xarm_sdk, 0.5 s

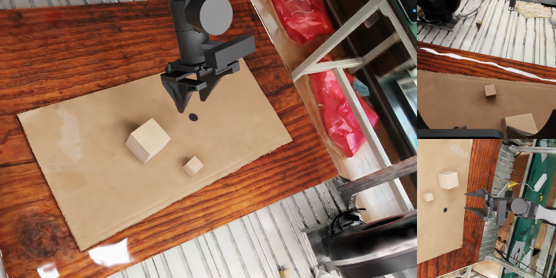R 543 -14 150, 74 19 -65, 26 -97 1, 56. Camera 798 -371 753, -24 50 -83, 38 84 39
arm.set_servo_cartesian([543.3, -13.9, 150.3, 178.7, -49.5, 15.8])
arm.set_gripper_position(643)

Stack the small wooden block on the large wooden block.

arm.set_servo_cartesian([587.9, -16.3, 101.3, 179.9, -47.3, 21.9])
arm.set_gripper_position(639)
